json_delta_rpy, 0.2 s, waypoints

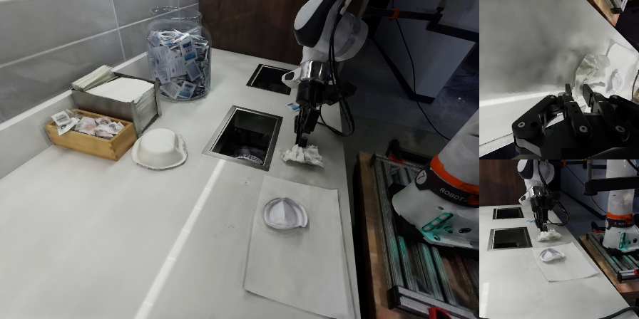R 343 -46 32, -11 65 -75, -25 71 65, 26. Camera 379 516 416, 17 -73 -66, -94 -32 10

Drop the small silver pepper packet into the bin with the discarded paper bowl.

{"arm": {"position": {"x": 1.9, "y": -0.1, "z": -0.9}, "rotation": {"roll": 0.2, "pitch": -0.3, "yaw": 0.2}}}
